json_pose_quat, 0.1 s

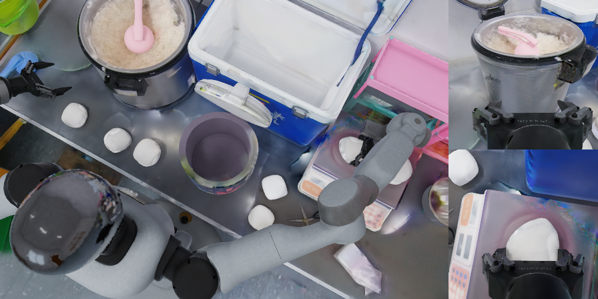R 582 -475 117, -3 17 -99, 99 14 0, 85. L 302 460 288, 75 -31 -58, -38 -92 1, 102. Camera 76 -245 1397, 23 12 -97, 48 -88 0
{"right": {"position": [0.582, -0.475, 0.117], "rotation": [0.065, -0.652, -0.753, -0.056], "gripper": 0.085}, "left": {"position": [0.302, 0.460, 0.288], "rotation": [0.091, 0.872, -0.171, 0.450], "gripper": 0.102}}

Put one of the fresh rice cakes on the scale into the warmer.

{"right": {"position": [0.582, -0.474, 0.117], "rotation": [0.065, -0.652, -0.753, -0.057], "gripper": 0.073}}
